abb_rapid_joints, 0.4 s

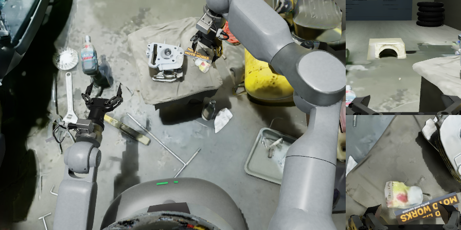R joints 32 70 -74 46 9 25 -81, 631 -150 385, -7 7 -99, 63 78 2, 78. L joints 75 -75 -30 -115 -14 25 1, 541 207 388, 95 -15 -28, -15 -99 2, 97. Camera 122 -8 1252, 31 -2 -95, -5 -100 0
T_ROB_R: MoveAbsJ [32.1,70.5,-73.5,46.3,9.3,25.5,-80.7], vmax, fine, tool0;
T_ROB_R: g_MoveTo 77.6;
T_ROB_L: MoveAbsJ [74.8,-75.5,-29.5,-115.4,-14.5,25.2,1.2], vmax, fine, tool0;
T_ROB_L: g_MoveTo 96.6;

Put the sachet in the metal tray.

T_ROB_R: MoveAbsJ [31.1,70.2,-77.8,49.0,9.3,23.4,-76.5], vmax, fine, tool0;
T_ROB_R: g_MoveTo 76.6;
